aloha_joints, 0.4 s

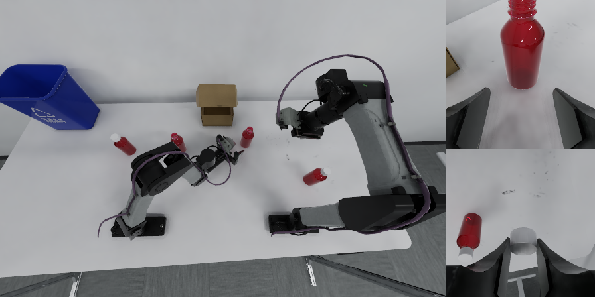R joints 1 89 95 -84 -10 -87, 304 -313 238, 20 17 -96, 98 -4 20, 31. L joints -50 129 47 81 0 0, 341 -89 62, 65 -76 -2, -76 -65 -1, 78. Camera -1 1 728, 44 -3 -90, -1 -100 3
[-0.868, 2.251, 0.827, 1.405, -0.005, 0.003, 0.89, 0.012, 1.558, 1.658, -1.463, -0.170, -1.521, 0.35]

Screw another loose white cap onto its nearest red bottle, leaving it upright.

[-0.869, 2.319, 0.904, 1.424, -0.007, 0.005, 0.90, 0.012, 1.558, 1.657, -1.462, -0.170, -1.521, 0.30]
